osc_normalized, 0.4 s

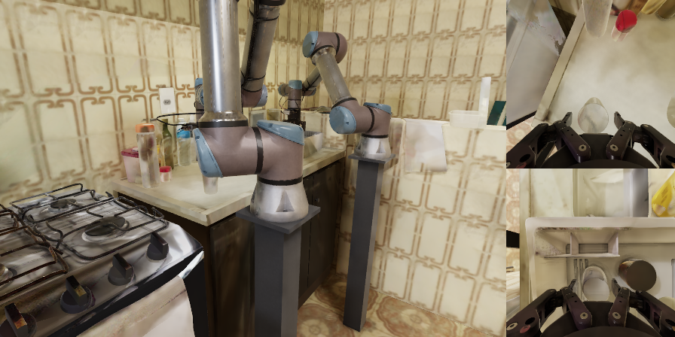R 496 -529 221, -1 0 -100, 100 -1 -1, 73. L 394 251 230, 0 0 -100, 38 -93 -1, 87. Camera -404 1016 546, 59 -76 -28, -79 -61 0

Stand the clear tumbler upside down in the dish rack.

[0.000, -0.001, 0.081, 0.000, 0.000, 0.000, -0.65, -0.002, 0.000, -0.024, 0.000, 0.000, 0.000, -0.08]
